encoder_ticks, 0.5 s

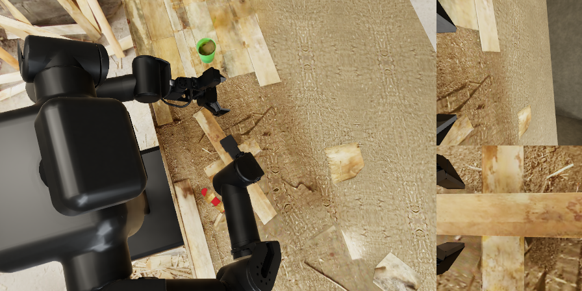R joints -54 -21 99 -96 5 63 49, 334 -39 15, 0 0 -100, 96 28 0, 78. L joints 32 15 1 -137 11 44 1, 356 224 152, 80 -12 -58, -16 -99 -2, 107. Camera 218 -114 1064, 6 19 -98, 96 -28 0
1436,1810,3172,960,2102,2761,2610,78,2416,2221,2054,494,2179,2551,2064,107

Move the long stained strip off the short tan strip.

1449,1817,3171,986,2103,2744,2600,77,2416,2221,2054,494,2179,2551,2064,107
